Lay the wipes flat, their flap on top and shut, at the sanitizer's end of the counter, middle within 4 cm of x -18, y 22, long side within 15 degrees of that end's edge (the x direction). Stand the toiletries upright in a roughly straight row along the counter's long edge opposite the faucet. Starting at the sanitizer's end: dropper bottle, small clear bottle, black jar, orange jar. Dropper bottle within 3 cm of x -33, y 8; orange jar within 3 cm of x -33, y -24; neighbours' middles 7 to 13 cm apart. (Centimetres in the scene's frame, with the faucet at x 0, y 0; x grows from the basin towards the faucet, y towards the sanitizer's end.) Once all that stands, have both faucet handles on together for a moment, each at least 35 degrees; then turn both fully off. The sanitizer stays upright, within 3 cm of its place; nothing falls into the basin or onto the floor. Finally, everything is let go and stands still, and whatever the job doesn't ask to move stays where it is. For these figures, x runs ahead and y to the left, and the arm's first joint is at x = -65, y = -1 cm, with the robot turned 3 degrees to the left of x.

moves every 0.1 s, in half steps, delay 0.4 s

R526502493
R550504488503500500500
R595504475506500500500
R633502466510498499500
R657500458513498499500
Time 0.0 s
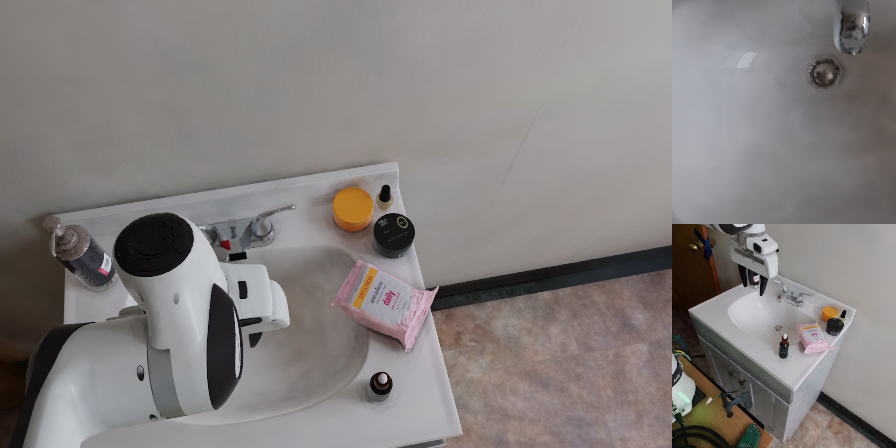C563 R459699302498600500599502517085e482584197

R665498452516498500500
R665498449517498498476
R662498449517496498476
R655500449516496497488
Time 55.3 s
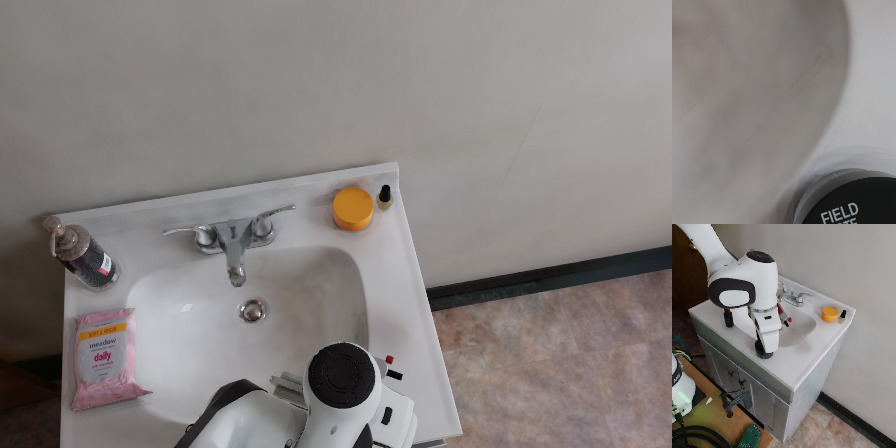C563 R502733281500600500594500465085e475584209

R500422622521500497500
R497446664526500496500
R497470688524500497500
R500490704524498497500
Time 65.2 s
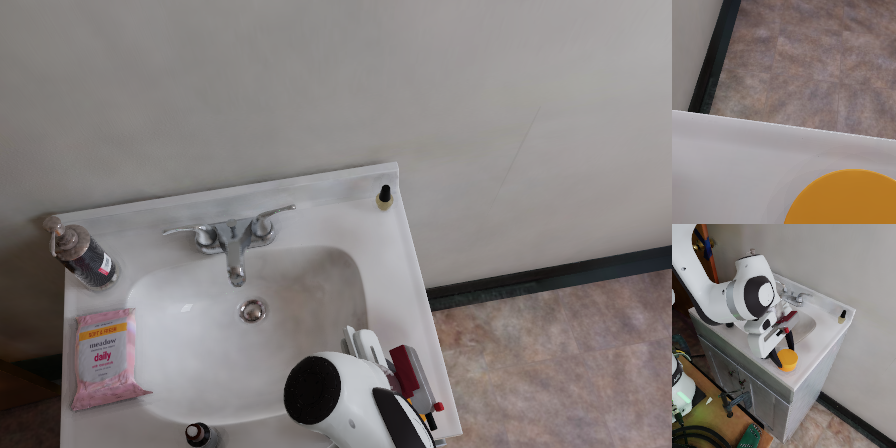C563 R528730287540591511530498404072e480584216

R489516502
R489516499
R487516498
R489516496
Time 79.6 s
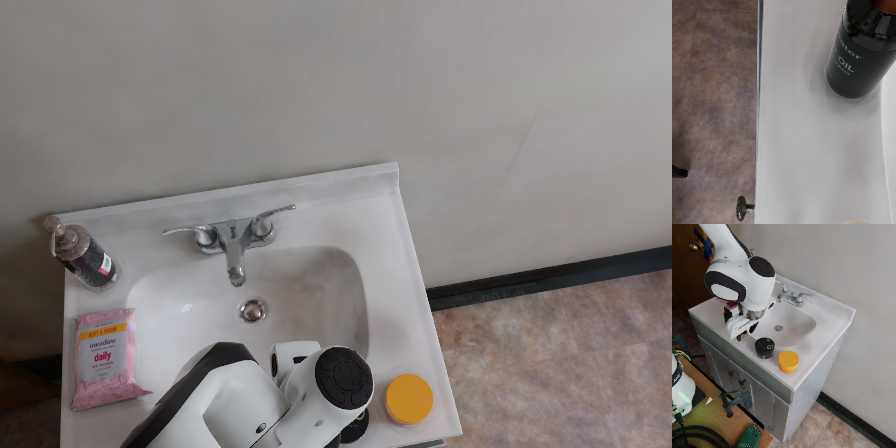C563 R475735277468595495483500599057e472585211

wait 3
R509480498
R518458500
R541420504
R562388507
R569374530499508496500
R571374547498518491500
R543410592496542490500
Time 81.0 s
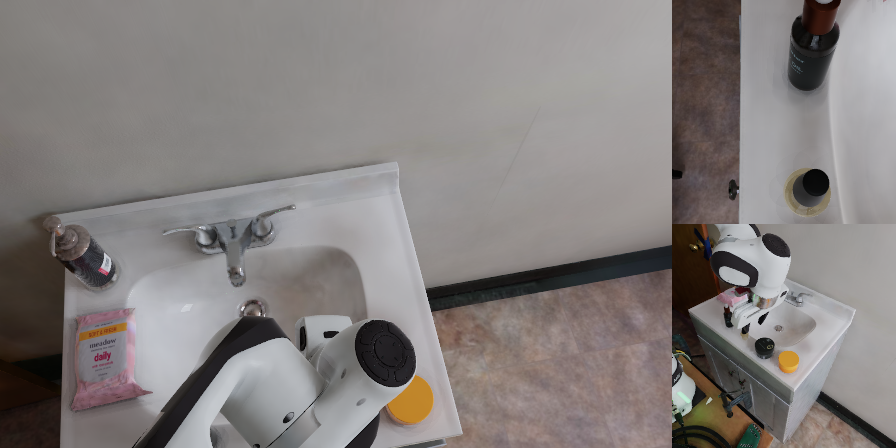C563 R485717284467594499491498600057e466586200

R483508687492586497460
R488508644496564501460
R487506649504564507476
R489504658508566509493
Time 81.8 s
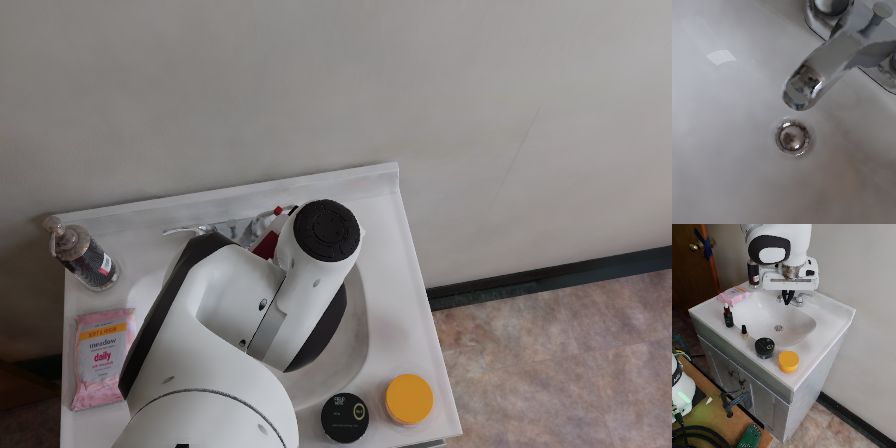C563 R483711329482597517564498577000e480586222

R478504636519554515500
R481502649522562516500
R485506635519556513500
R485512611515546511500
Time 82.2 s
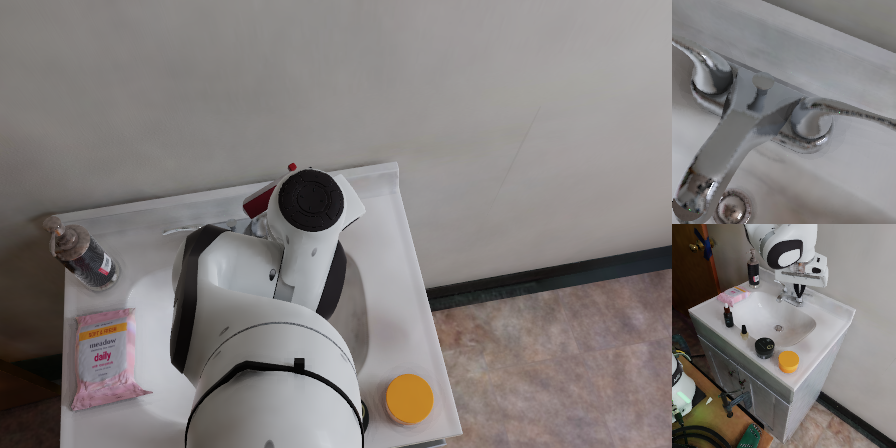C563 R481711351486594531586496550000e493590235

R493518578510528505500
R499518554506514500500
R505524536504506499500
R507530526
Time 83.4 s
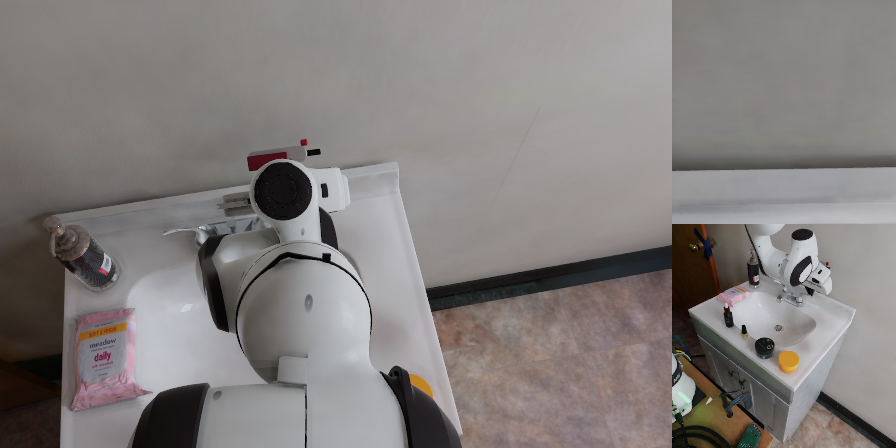C563 R477724374491588546599502516000e494603256

R505492506
R503496503
hold
hold
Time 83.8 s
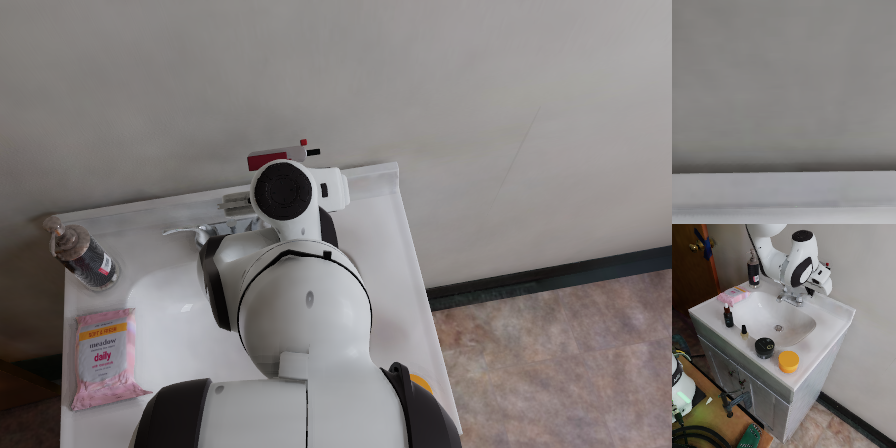C563 R477723375492588546599501516000e495604257

hold
R502500477
R503500458
R504500435
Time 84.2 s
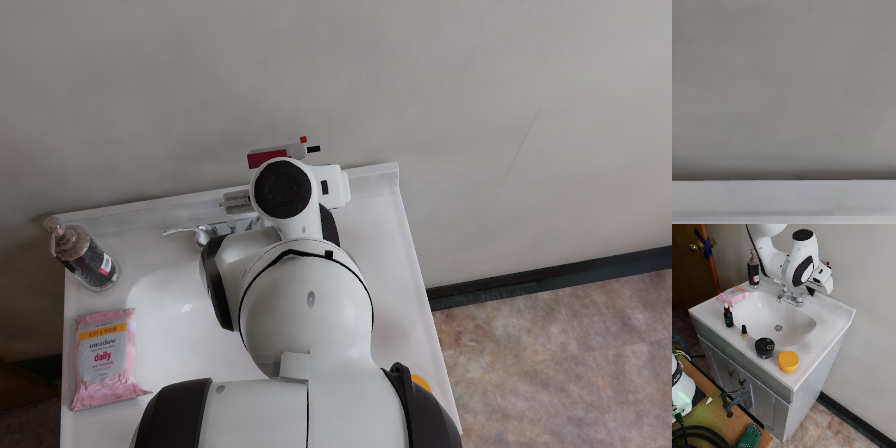C563 R477723376492588547599500516000e495604257

R508496418
R512490410
R512490404
R508494418
R504496435
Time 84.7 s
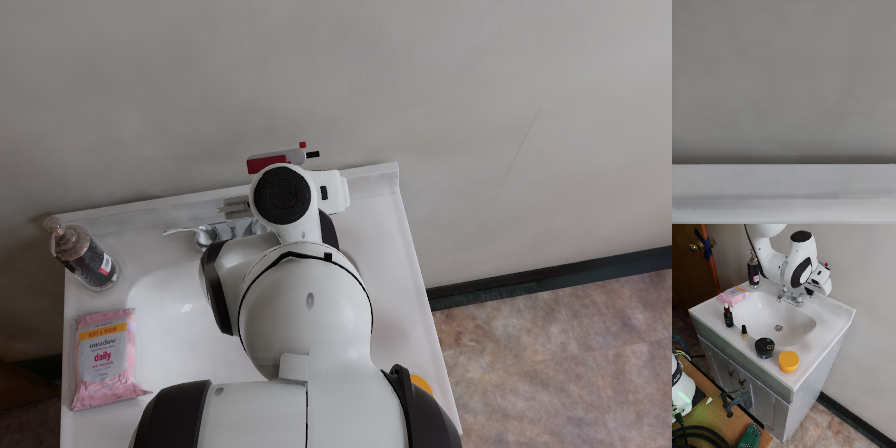C563 R477724372492588547599500517000e494603255

R502470456
R502444472
R476430481498498504500
R453428483495498507500
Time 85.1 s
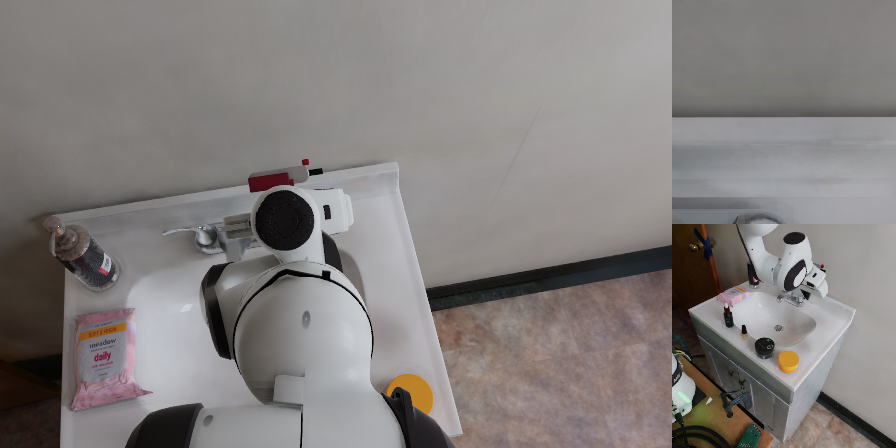C563 R479723365492588547599500516000e494600251

R410450485494494511500
R379472486492492515500
R360488492492490518500
R354496497490492519500
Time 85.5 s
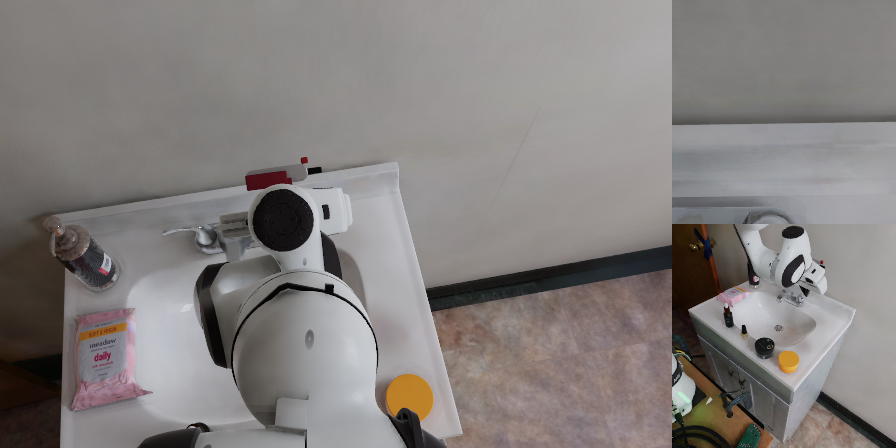C563 R476716364490587548599503516000e494597247

R351502506490494522500
R348504511491494524500
R356512514491496524500
R369518514491496524500
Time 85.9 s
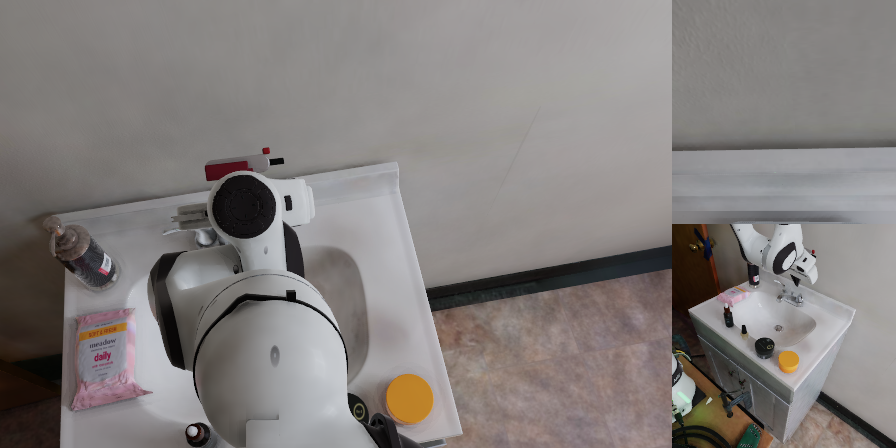C563 R456712363482587545598510520000e492596246

R407536512492498518500
R443552510495500512500
R474560510497502508500
R491562511
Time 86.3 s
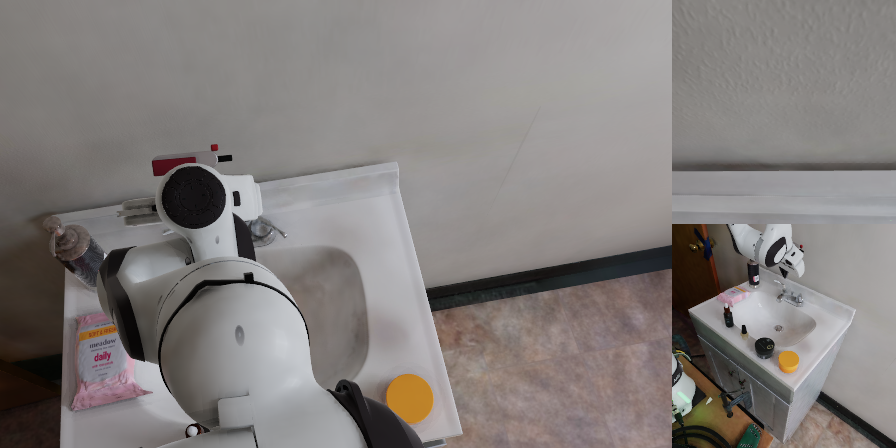C563 R437712364473587542596519522000e489598250

R496544511
R495524510
R495506510
R497498508
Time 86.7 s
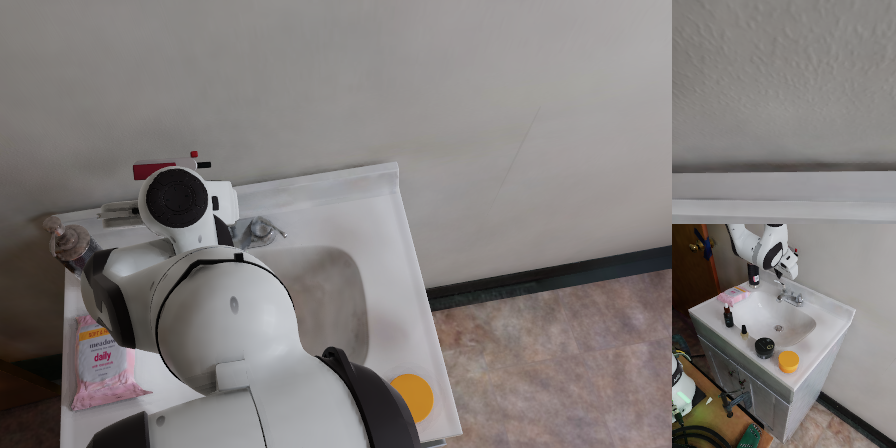C563 R428720364468586539594525522000e488603257

R507496486
R515498466
R525498444
R532498427
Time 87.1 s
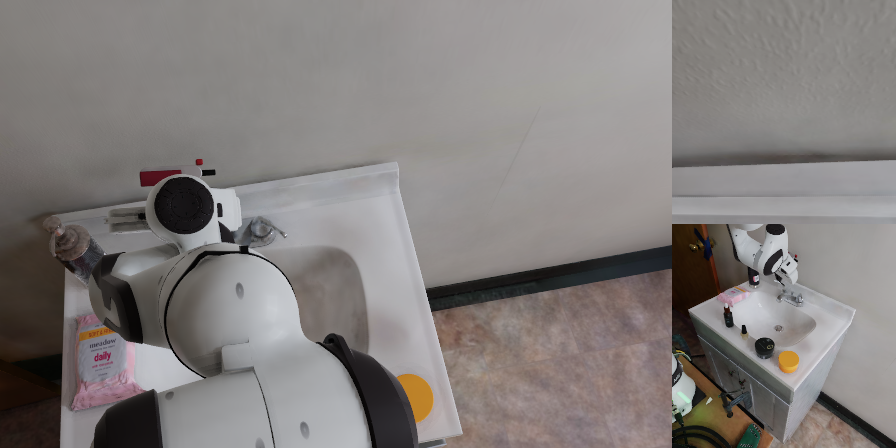C563 R427723365467586539594526521000e488605259

R540494418
R543496409
R538498425499496496500
R530500440498496494500
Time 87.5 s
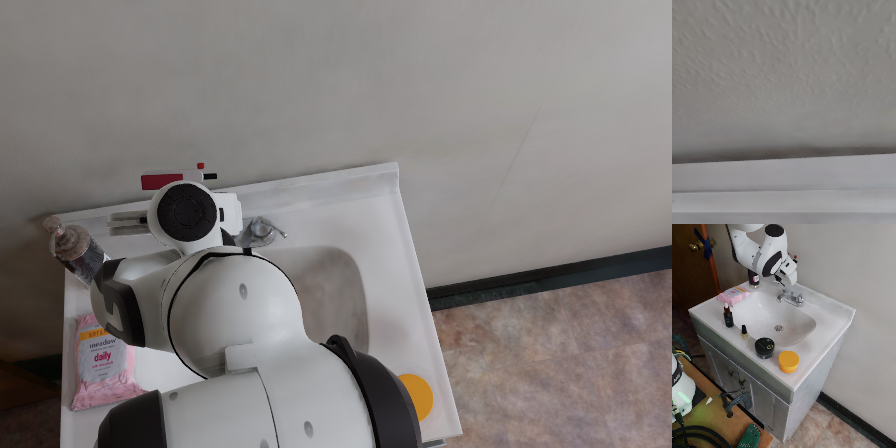C563 R428723362466585540594527521000e489605258

R521478457498498494500
R515454471
R523440475
R534434473499498496500
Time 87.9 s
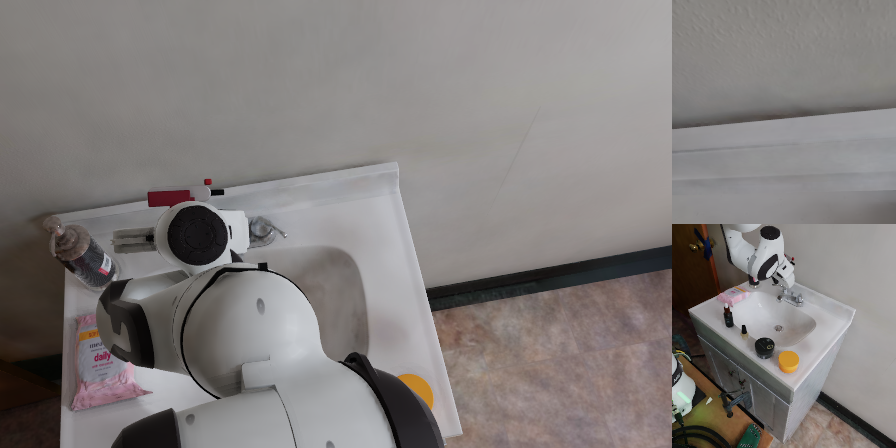C563 R431723355466585540594528521000e492602254

R556456464498496494500
R574480457498496494500
R578500453496496493500
R574508454498498494500
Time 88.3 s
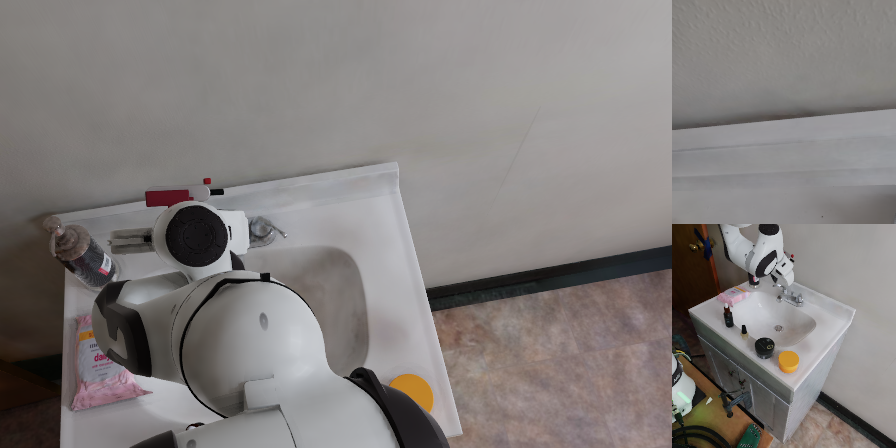C563 R431717354465584541594528521000e494599251

R551508461498498494500
R528504468498496494500
R510502475499496496500
R506498479
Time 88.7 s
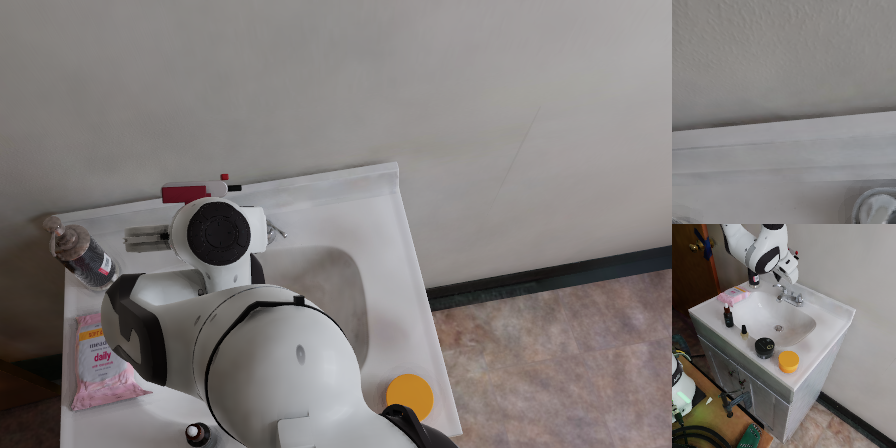C563 R440713352465584541594528521000e499596245

R505498482
R508500482
R511500485
R508500488
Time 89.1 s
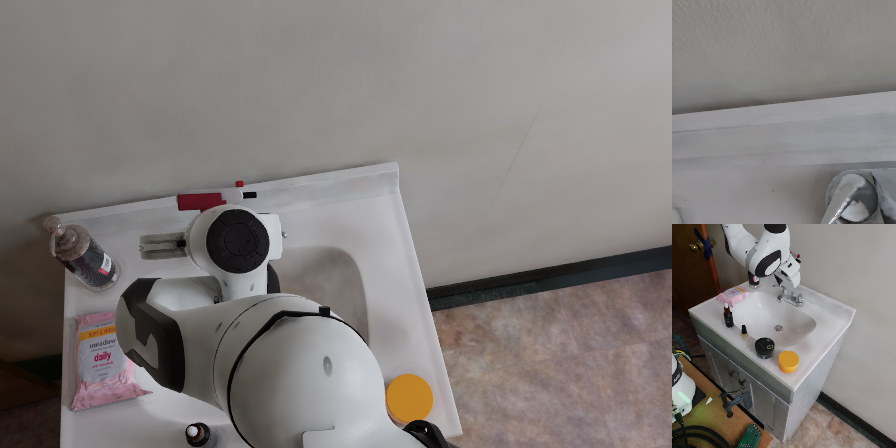C563 R444714350466585540594528521000e501596243

R505498493
hold
hold
hold
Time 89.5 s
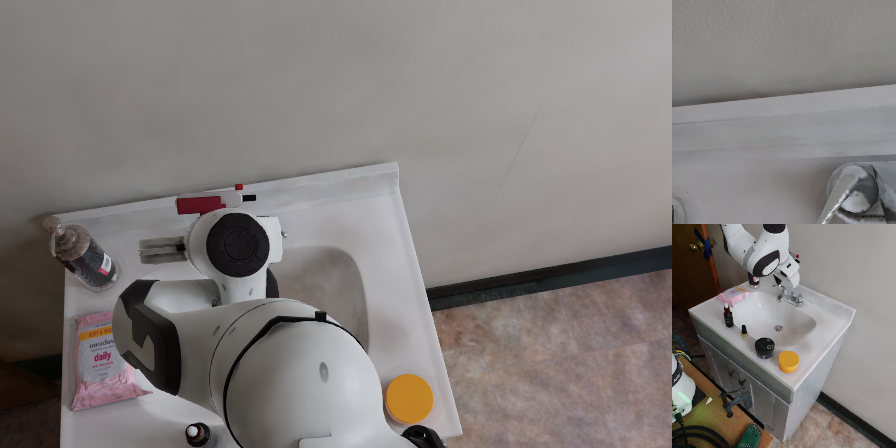C563 R445714348466585540594527522000e501595242

hold
hold
hold
hold
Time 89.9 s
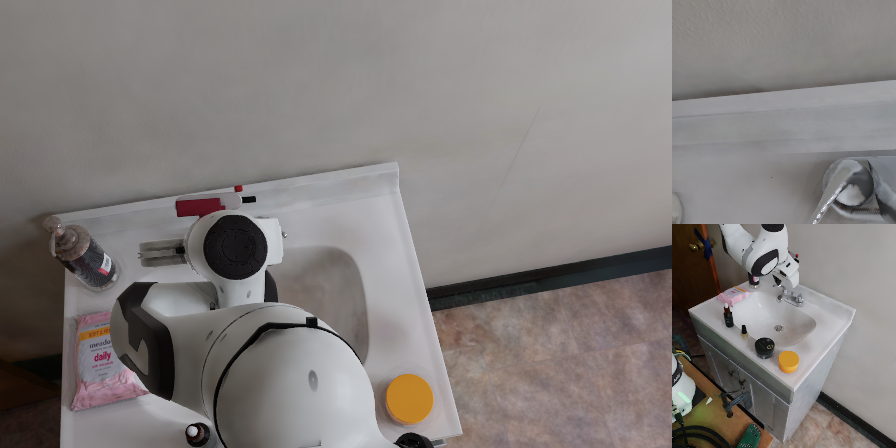C563 R445713347467586540594526522000e500594241

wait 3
R498520504
R498540504
R497554503
R491560505
R488544508
R489530509
R471516515
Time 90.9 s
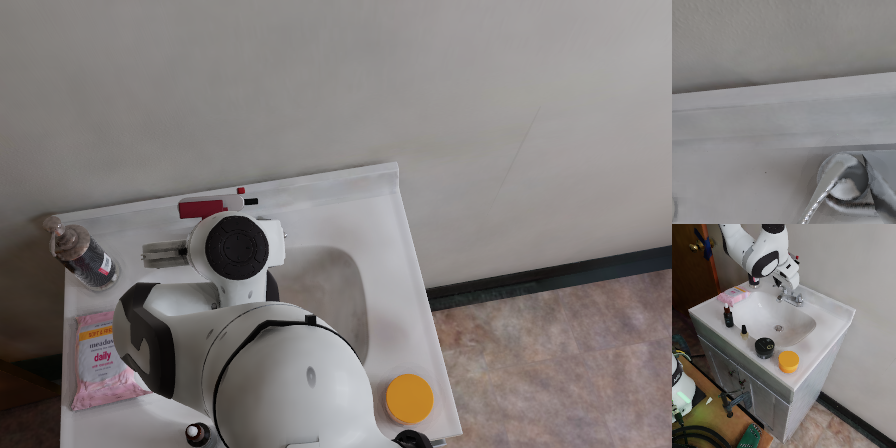C563 R446716347468586539594525522000e499594242

R453508520506498500500
R436504527506498500500
R426502530
R430500535
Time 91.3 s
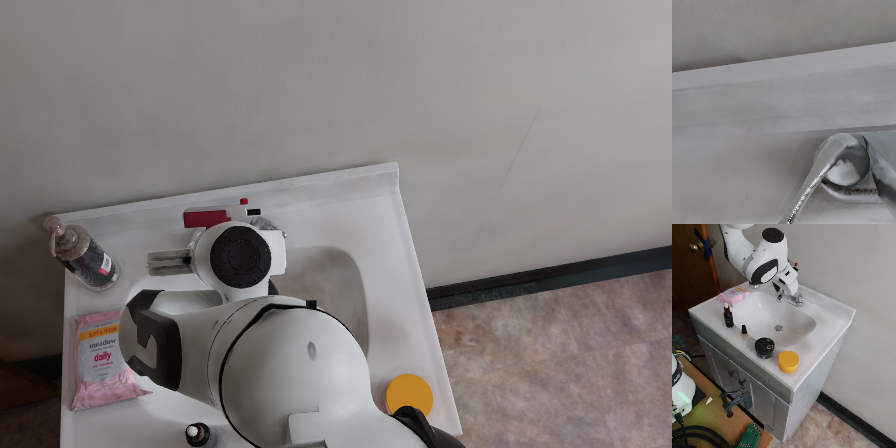C563 R446722346467587538594526521000e498597247

R434500539
R446500542
R459502541
R469504540
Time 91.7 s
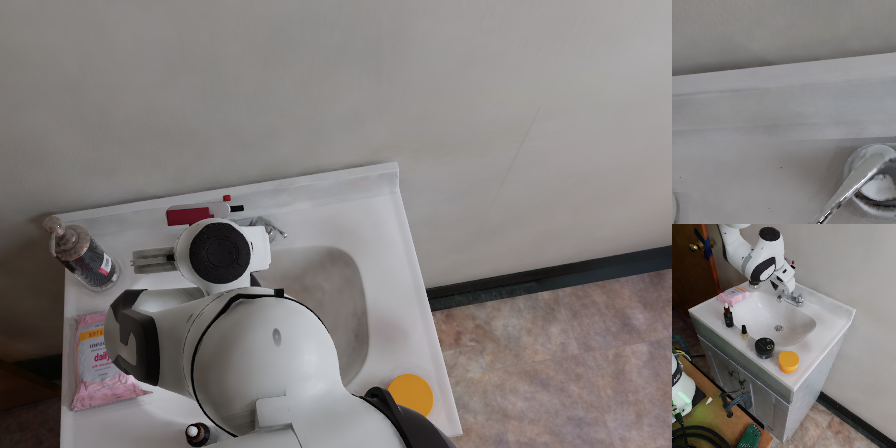C563 R438723348468587538594525523000e494598249

R473508539
R480510528
R483510520
R487508519
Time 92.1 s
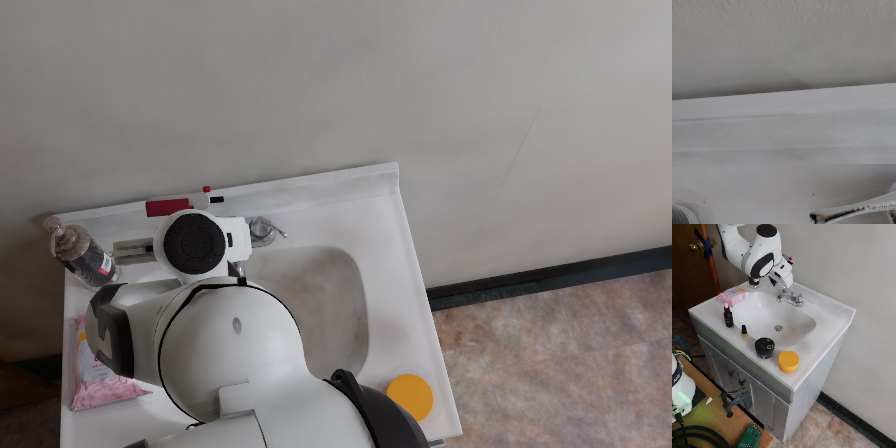C563 R432721353468586540594525523000e489599251

R489506518
R491504511
R493502504
R496498495
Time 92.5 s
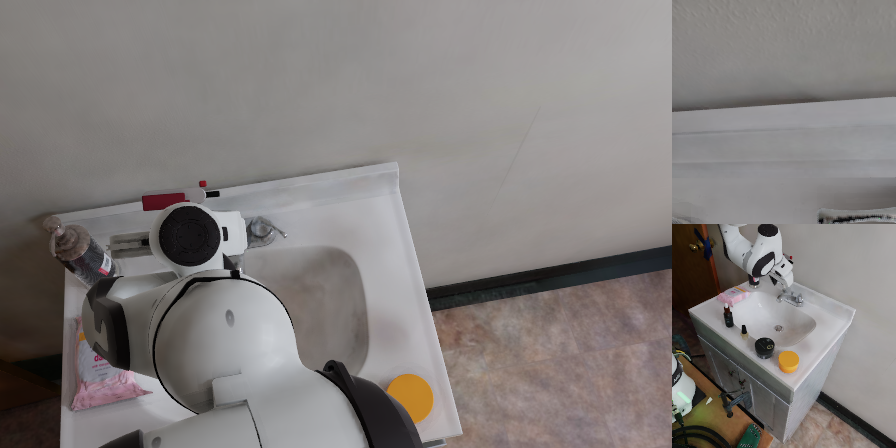C563 R430722354467586539594525523000e488600253

R498496489
R502472477
R507448465
R538434461503504495500
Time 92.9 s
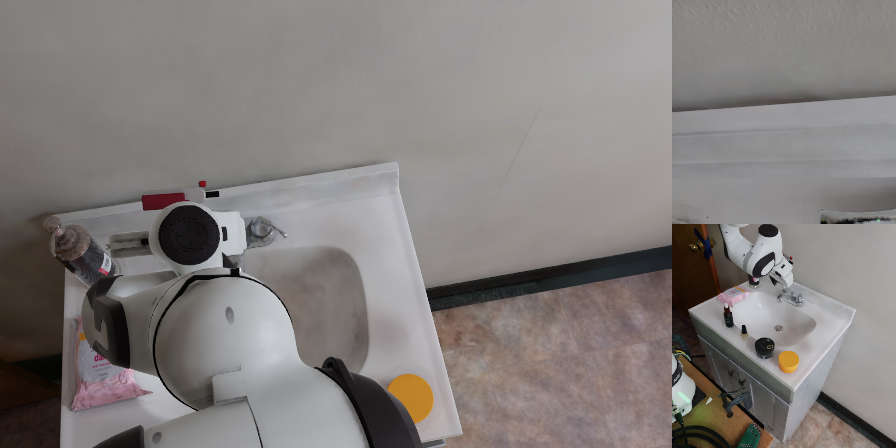C563 R430723354467586539594525523000e489600253

R571430462505504488500
R613454468504504478500
R641478473503504470500
R657496479505506466500
R661504484504504465500
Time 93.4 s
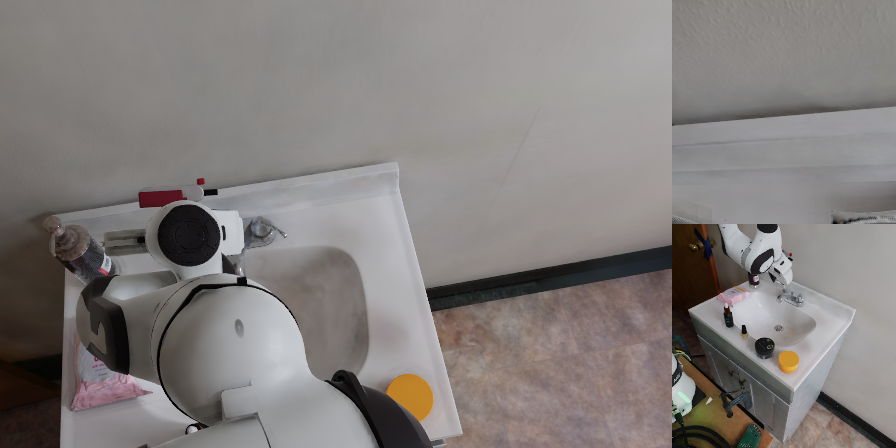C563 R432715353466585541594527521000e490597248

R647510486505504466500
R627514487505504469500
R580530486503502479500
R541544483502502487500
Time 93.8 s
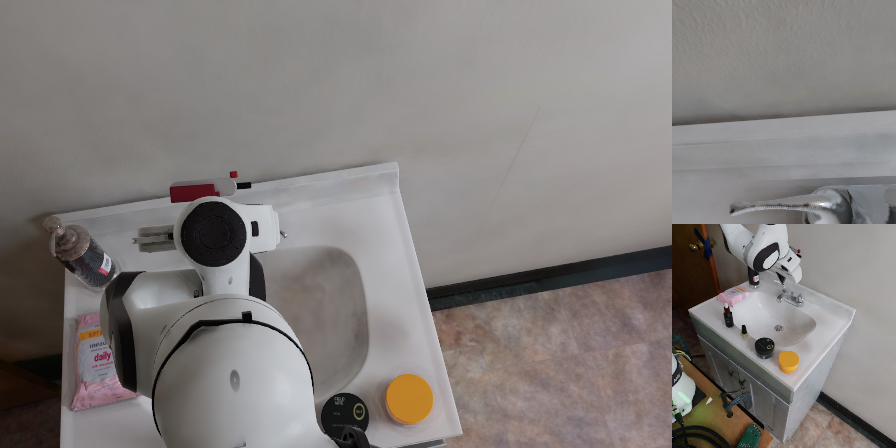C563 R453712353479587544597514518000e490592241

R510552484
R492560485
R488550489
R489536491
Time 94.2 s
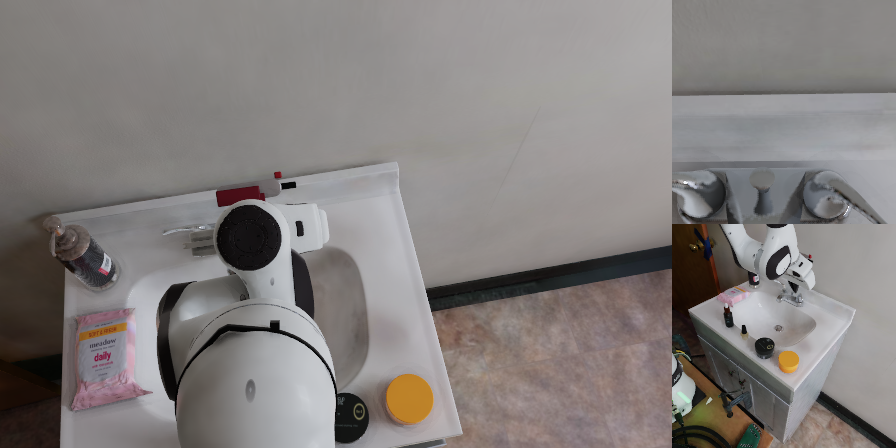C563 R471715354492589545599501516000e489592240

R508520506
R526510520
R537506537
R544510547
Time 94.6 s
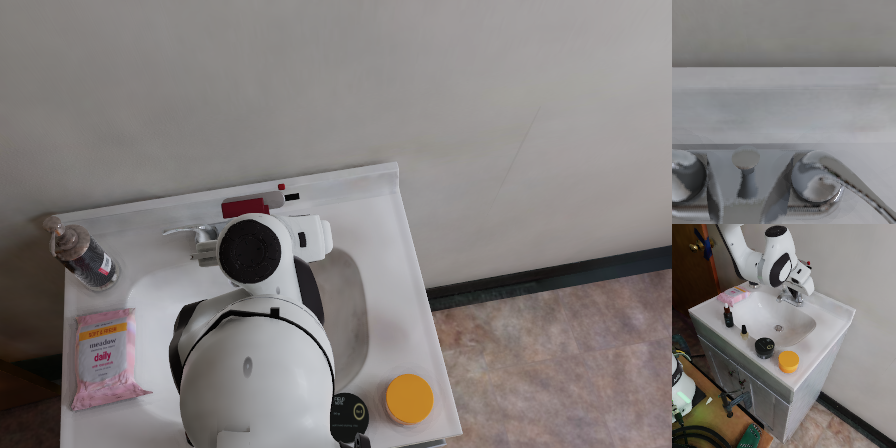C563 R471721352493589545599500516000e489594243

R540510555
R536512559
R520510554
R510510547500494500500
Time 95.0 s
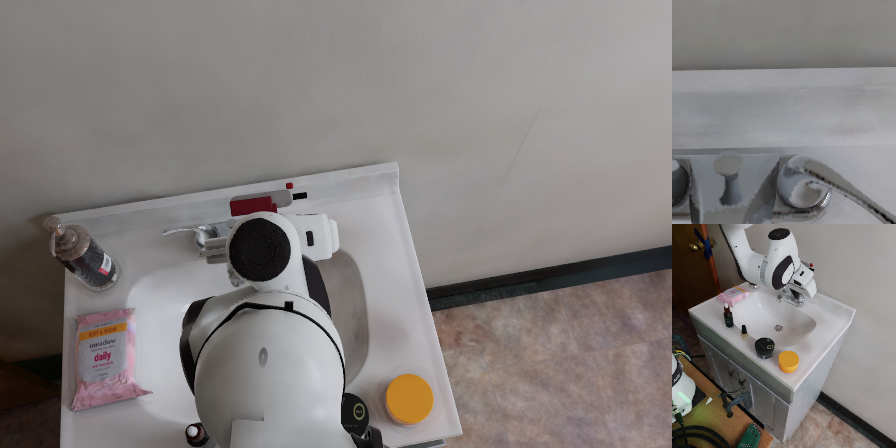C563 R475721355493588546599500514000e491595245

R500510540500494500500
R496510535
R494508527
R494506521
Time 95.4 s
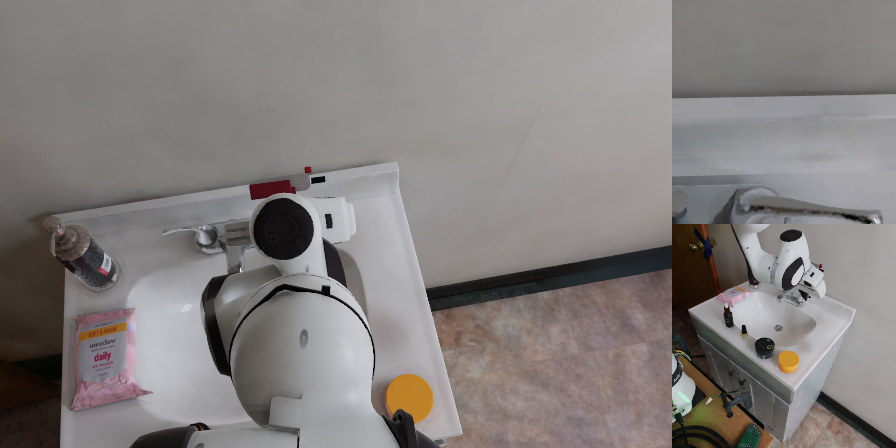C563 R480722362494588546599500514000e494597248

R492502518
R493500517
R492500509
R493500501
